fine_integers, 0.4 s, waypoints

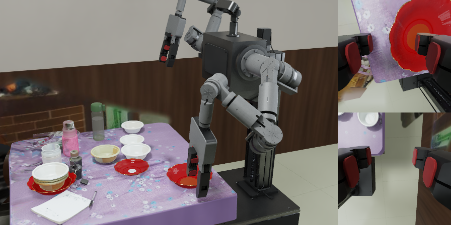R 172 -510 364, 27 -2 -96, -1 -100 2, 106. L 356 391 48, -1 -23 -97, -13 -96 23, 106. Camera 945 1678 881, -32 -88 -34, -94 34 0
17151,-50985,36415,30921,-53,4212,10600,35613,39052,4823,28996,-1888,49,10600

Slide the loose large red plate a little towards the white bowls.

17151,-50981,36410,30923,-39,4211,10600,35572,38913,3990,28979,-1963,7,10600
